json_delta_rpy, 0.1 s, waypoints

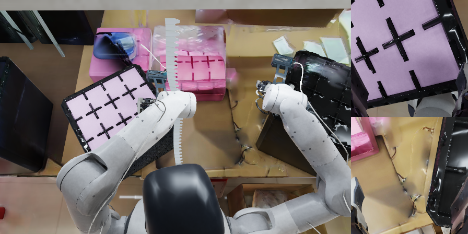R 489 -351 401, 65 -22 -73, -32 -95 -1, 108. L 435 92 359, 42 37 -83, 15 -93 -33, 108. Camera -5 -4 1216, 42 1 -91, 0 -100 -1

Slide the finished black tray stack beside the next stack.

{"right": {"position": {"x": 4.7, "y": -20.0, "z": 3.8}, "rotation": {"roll": -0.2, "pitch": 0.8, "yaw": -2.6}, "grip": 0.85}, "left": {"position": {"x": 0.1, "y": -18.9, "z": -2.7}, "rotation": {"roll": 2.2, "pitch": 1.7, "yaw": 3.0}, "grip": 0.85}}
